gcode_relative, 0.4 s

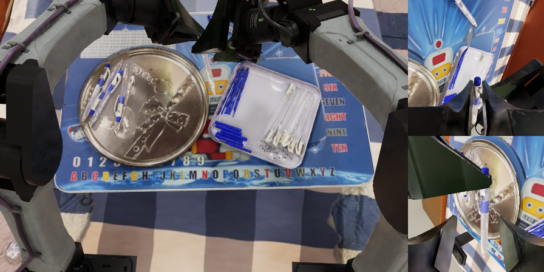R 407 21 135, 27 76 -58, 17 -63 -75, 55. L 454 46 122, 33 -71 -62, 18 -60 78, 11. Camera 53 8 733, 30 3 -95, 4 -100 -2

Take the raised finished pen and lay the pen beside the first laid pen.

T1 G91 G1 X-0.9 Y6.4 Z-5.3 A0.2 B-0.1 C0.2 S38.3
T2 G91 G1 X0.0 Y0.0 Z0.0 A0.0 B0.0 C0.0 S0.0
